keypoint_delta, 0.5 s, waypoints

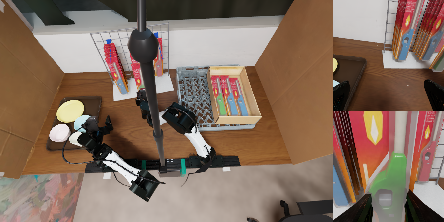R -159 805 607, -20 -3 98, 98 2 20, 36. L -372 776 393, -10 13 99, 99 -12 11, 91. Camera 976, -1 87 49, 100 1 0

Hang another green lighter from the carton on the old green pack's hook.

R502502510534504508463503493 L500500500500500500500500500
